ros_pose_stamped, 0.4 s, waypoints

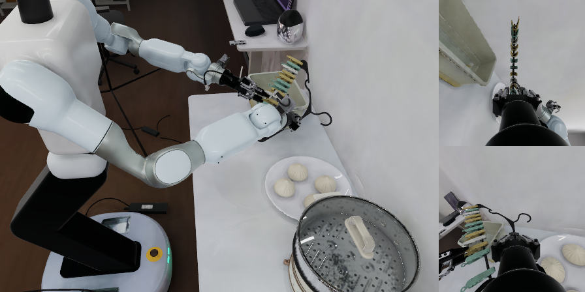R 759 83 188, 64 59 -49, 47 -81 -35, 6. L 643 166 227, 81 -53 -24, 3 -38 93, 39. Camera 357 -862 974, 8 72 -69, 99 -11 0
right_pose: {position: {x: 0.7594, y: 0.0825, z: 0.1878}, orientation: {x: -0.852, y: -0.141, z: -0.423, w: 0.274}}
right_gripper: {position: 0.0057}
left_pose: {position: {x: 0.6434, y: 0.1661, z: 0.2267}, orientation: {x: 0.741, y: 0.265, z: 0.373, w: 0.492}}
left_gripper: {position: 0.0389}

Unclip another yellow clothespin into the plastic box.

right_pose: {position: {x: 0.7597, y: 0.0823, z: 0.1872}, orientation: {x: -0.852, y: -0.139, z: -0.422, w: 0.276}}
right_gripper: {position: 0.0000}
left_pose: {position: {x: 0.6436, y: 0.1681, z: 0.2247}, orientation: {x: 0.743, y: 0.266, z: 0.372, w: 0.489}}
left_gripper: {position: 0.0000}
